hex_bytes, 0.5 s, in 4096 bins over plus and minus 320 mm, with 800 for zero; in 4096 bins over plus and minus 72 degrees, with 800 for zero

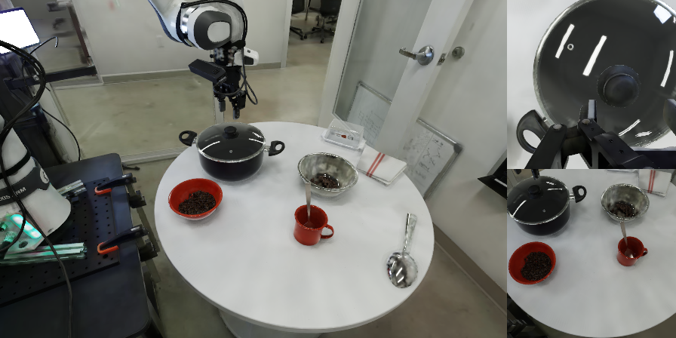R -68 429 803, -2 100 -1, -69 0 72, 66. Camera 649, 2 64 77, 100 -3 0

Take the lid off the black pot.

7FD8019198028017FC3FA
